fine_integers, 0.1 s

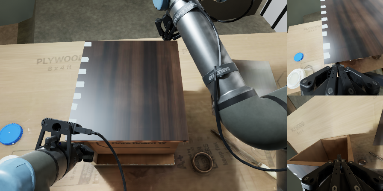R 698 -106 326, -22 30 -93, -28 -93 -23, 0. L 311 189 319, 48 -9 -87, -25 -97 -4, 1. Camera 124 16 902, 51 -4 -86, -7 -100 0
69751,-10575,32581,-28215,3621,3707,33,31077,18905,31892,29863,-3935,7896,73

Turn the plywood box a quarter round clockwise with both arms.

69449,-10847,32745,-28080,3827,3885,0,31597,19168,32187,29805,-4214,8056,38
